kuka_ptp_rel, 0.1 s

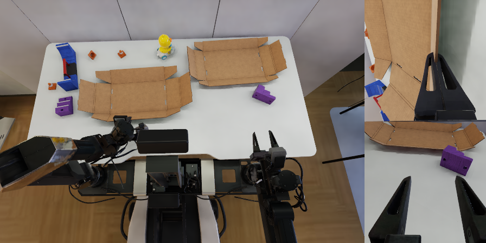R joints 2 6 -3 3 2 -4, 123 -321 130, 99 6 -11, 6 -100 7, 52. L joints -55 88 -14 -23 31 47, 220 177 40, 74 -13 -65, -66 -4 -75, 3. Camera -48 -36 820, 31 0 -95, -1 -100 0

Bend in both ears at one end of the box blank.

R: PTP_REL {A1 0.71, A2 2.52, A3 -1.15, A4 0.89, A5 1.53, A6 -2.27}
R: GRIP(8.7)
L: PTP_REL {A1 -2.11, A2 -1.64, A3 -3.66, A4 9.01, A5 -1.61, A6 -3.92}
L: GRIP(0.0)
